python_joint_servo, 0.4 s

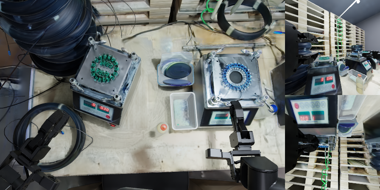R joints -15 -81 85 -139 3 58 -61, 335 -327 267, 98 0 -19, 19 3 98, 3. L joints 77 55 33 -126 -52 -17 38, 292 272 370, 80 -60 2, 2 -1 -100, 40. Camera 197 16 1097, 21 0 -98, -2 -100 0
right.servo_j([-0.264, -1.420, 1.476, -2.418, 0.056, 1.011, -1.068])
right.gripper.move(0.003)
left.servo_j([1.338, 0.952, 0.573, -2.191, -0.912, -0.301, 0.667])
left.gripper.move(0.040)

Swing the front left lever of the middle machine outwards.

right.servo_j([-0.162, -1.358, 1.451, -2.477, 0.078, 1.109, -1.136])
right.gripper.move(0.002)
left.gripper.move(0.039)
